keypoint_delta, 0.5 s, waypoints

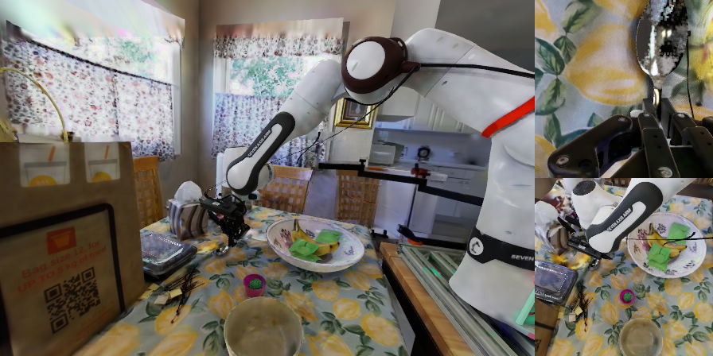R -96 397 708, 0 100 0, -84 0 54, 12. Camera 414, 2 20 98, 100 -8 0

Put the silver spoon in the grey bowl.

R552435333491500508507500487
